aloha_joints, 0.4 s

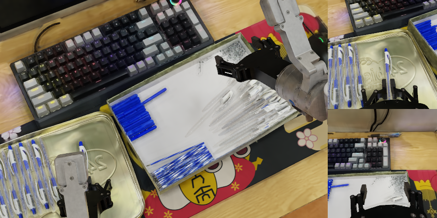R joints -7 19 -1 -125 31 59 -11, 468 -226 119, 81 12 -57, 13 -99 -2, 71. L joints 16 21 27 -121 -28 42 28, 387 108 14, 76 -16 -63, -21 -98 0, 8. Camera 136 67 828, 37 -16 -91, -40 -91 0
[0.284, 0.363, 0.475, -2.114, -0.485, 0.739, 0.495, 0.11, -0.130, 0.338, -0.015, -2.189, 0.533, 1.037, -0.201, 1.00]

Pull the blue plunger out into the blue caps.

[0.239, 0.402, 0.452, -2.200, -0.529, 0.887, 0.459, 0.00, -0.169, 0.411, -0.001, -2.183, 0.555, 0.957, -0.092, 0.43]
